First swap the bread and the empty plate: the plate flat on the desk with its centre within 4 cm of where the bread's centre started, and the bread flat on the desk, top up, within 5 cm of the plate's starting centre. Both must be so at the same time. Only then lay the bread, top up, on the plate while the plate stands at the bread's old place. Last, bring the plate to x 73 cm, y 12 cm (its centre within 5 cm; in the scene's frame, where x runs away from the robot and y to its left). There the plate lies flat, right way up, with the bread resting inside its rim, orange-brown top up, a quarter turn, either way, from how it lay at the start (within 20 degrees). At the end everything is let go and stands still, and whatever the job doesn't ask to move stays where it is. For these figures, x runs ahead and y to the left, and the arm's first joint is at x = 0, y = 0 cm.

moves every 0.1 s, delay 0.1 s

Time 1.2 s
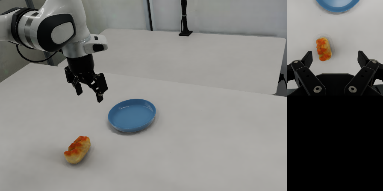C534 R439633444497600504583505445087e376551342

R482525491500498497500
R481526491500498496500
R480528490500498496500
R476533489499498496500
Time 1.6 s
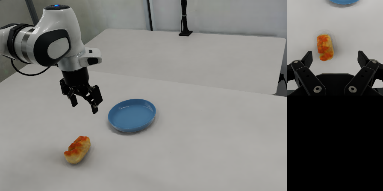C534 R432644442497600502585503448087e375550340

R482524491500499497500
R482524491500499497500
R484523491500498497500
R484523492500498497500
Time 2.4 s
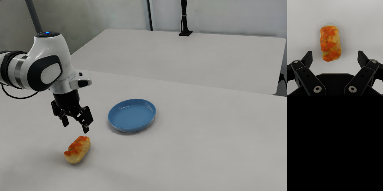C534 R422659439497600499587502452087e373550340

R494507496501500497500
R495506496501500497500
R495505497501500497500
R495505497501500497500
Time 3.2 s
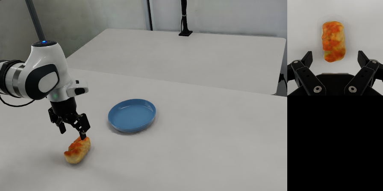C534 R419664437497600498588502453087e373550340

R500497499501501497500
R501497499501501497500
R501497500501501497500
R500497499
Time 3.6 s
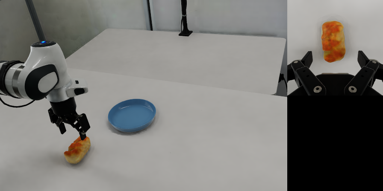C534 R419664437499600499588501453087e373550339

R499498499
hold
hold
hold
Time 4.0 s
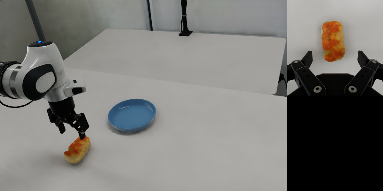C534 R418664437500600499588499452087e372550338

hold
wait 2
R500512502
R500524503
R499538503
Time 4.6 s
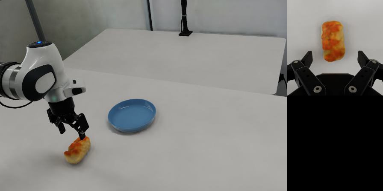C534 R418665437501600500588499452087e372550339

R498548504
R499544505
R500540505
R501534504
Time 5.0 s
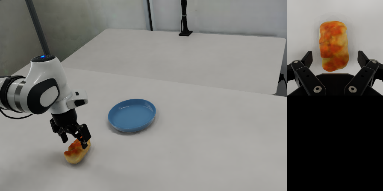C534 R418678437501600500588499452087e375551344

R501523504500500500460
R501514503500500500460
R501507503500500500460
R501503502500500500460
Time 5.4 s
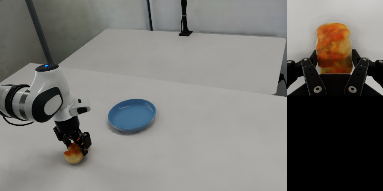C534 R418683437501600500588500452059e376552348

R501503502499500500460
R501503501499500500460
R501503501499500501460
R501503501499500501460
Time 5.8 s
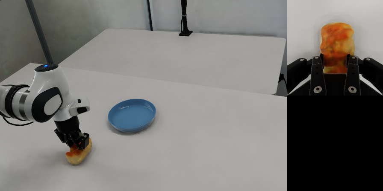C534 R418683438501600500588499453039e376552348

R501503501499500501460
R501503501
R501503501
R501503500
R501503499
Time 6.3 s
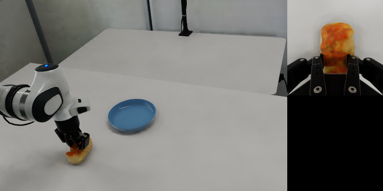C534 R418683438501600500588499453039e377552348

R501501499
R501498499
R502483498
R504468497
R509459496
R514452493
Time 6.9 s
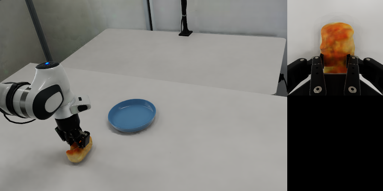C534 R418680439501600499588499452039e377552348

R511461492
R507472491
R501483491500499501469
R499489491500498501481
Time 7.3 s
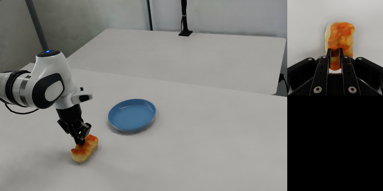C534 R422672439501600500587499451001e375551345

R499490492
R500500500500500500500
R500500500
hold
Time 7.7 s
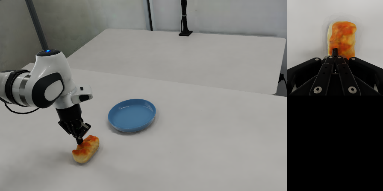C534 R422672439501600499587499451000e375551344

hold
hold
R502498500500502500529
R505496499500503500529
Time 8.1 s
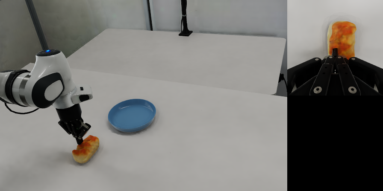C534 R422672439501600499587499451001e375551344

R507494499500505500540
R508492499500506500540
R508490499500506501540
R508489498500506501540
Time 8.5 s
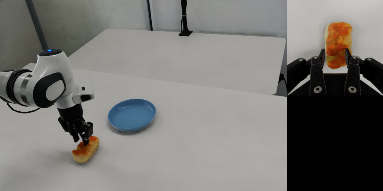C534 R424671438501600500586499449049e375551344

R505490499500505501532
R502492499500504501518
R499494500500503501505
R498495500
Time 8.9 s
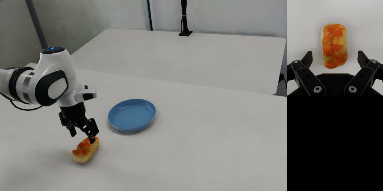C534 R426670438501600499584499446087e376551344

R498495500
R498495500
R498496500
R498498500
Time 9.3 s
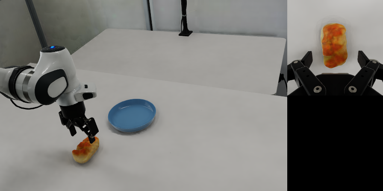C534 R426669438501600499583499445087e376551344

hold
hold
hold
hold
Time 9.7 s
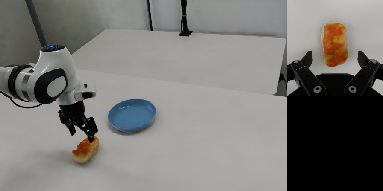C534 R425669438500600499583500444087e376551344

R499510500
R499520500
R499528501
R500532503
R502532505
R502528506
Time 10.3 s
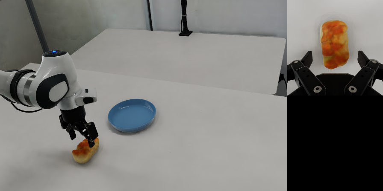C534 R425674437499600498583500444087e376551345

R502522506
R502518505
R502516505503500498500
R502516505503500498500
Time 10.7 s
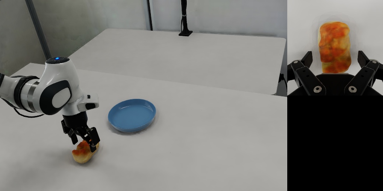C534 R425679437499600498583500444087e378552349

R502516504
R502516504
R502514504
R502511505502500499460
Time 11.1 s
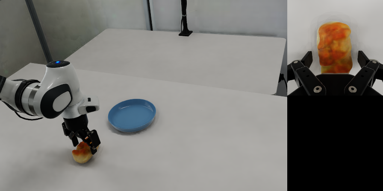C534 R425682437499600498583500444087e379552350

R502509505502500499460
R502507505502500499460
R502507505502500498460
R502507505502500498460
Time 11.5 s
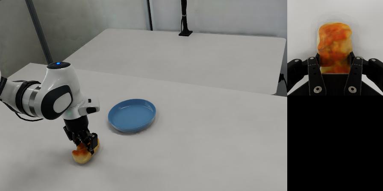C534 R425682437499600498583500444048e379552350

R501507503501500499460
R501508501500500499460
R501507501500500499460
R501507501500500499460
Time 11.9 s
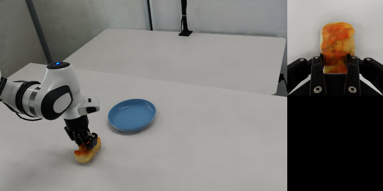C534 R425682438500600499583500444040e379552350

R501507501
R500507501
R500507501
R500507500
R500507500
R500507500
R500507500
R500507500
R500507500
R500507500
R500507500
R500507500
R500507500
R500507500
R500507500
R500507500
R500507500
R500503500
R500500500
R500496500
R500492500
R500489500
R500485500
R500486500
R500486499
R500487499
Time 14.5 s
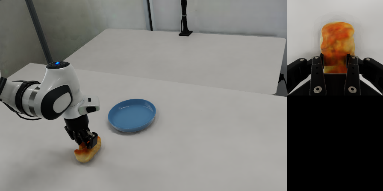C534 R425682438500600500582500443039e379552350

R499487498
R499487498
R499488498
R499489498
R499492497
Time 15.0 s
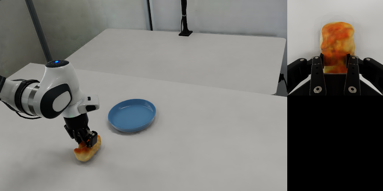C534 R425680439500600500582500443039e378552349

R500495498
R501499498
hold
R501502500
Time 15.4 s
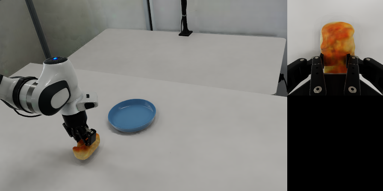C534 R425678438500600500583500444039e378552348

R501502500
R501502500
R501502500
R501502500
R500502500
R500502500
R501502501
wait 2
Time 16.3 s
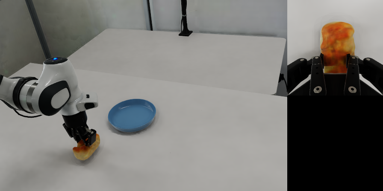C534 R425679438500600499583499444039e378552348

hold
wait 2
R508499499501496500490
R516498496501493500490
R529497491501486500490
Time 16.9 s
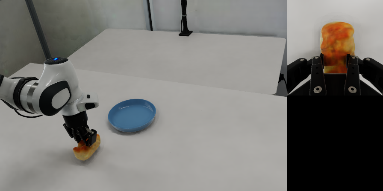C534 R426678438500600499583499444039e378552348

R539496487500481500490
R535497488500483500490
R536497487500482501490
R537497487500480501490
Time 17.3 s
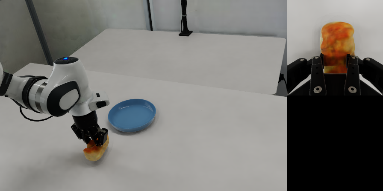C534 R437677434501600500591499458039e380552348

R531497489500483501490
R534497488500482501490
R536496487499480502490
R530497489499483502490
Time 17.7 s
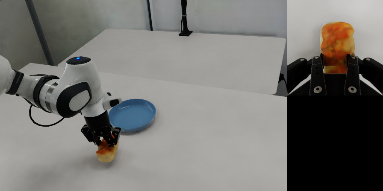C534 R447677430502600500596498473039e382552348

R533496489500482502490
R535496489500480502490
R529497491500483502490
R529501492501484502490
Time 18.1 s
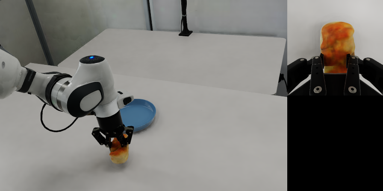C534 R458675426502600499599498490039e385553350

R525505493501485503490
R523507494501487503490
R520507496501489503490
R514506499502491503490
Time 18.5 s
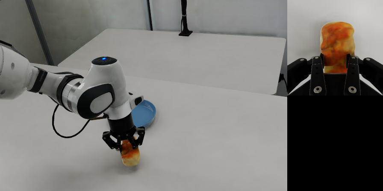C534 R467676423503600498600497503039e388554351

R509507501502494503490
R504508503503496503490
R503509503503497503490
R502509504503497502490
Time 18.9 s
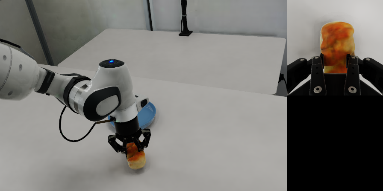C534 R470679422502600497600498508039e390556353

R504509504503498502490
R504509504504498501490
R504508505504498501490
R504506505504498501490
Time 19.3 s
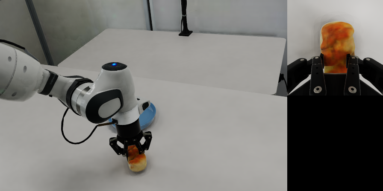C534 R470681421501600496600499509039e392556355

R503504505504499501490
R503503505504499501490
R502502505504499501490
R502502505504499501490
R502502505504499501490
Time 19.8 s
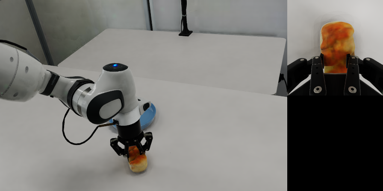C534 R471682421501600497600500510039e392557355

R502502504503499500490
R501502503
R499502502
R498501501
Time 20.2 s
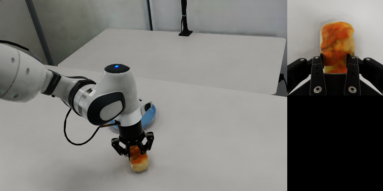C534 R471682422500600499599500510039e392557355

R498501501
R498501500
R498501500
R498501500
R498501500
R498501499
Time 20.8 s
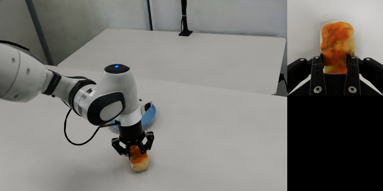C534 R472682423501600500599499511039e393557355

R498501499
R498501499500500501540
R498501499500500501540
R498501499500500501540
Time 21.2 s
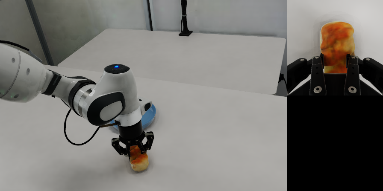C534 R471682423500600500599500510043e393557355

R499500499500500500539
R501497500500500500526
R502496500501500499512
R502496500
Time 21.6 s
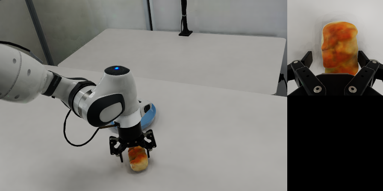C534 R470683422500600499599500510087e393557356

R502496500
R501496500
R500496500
R500497500
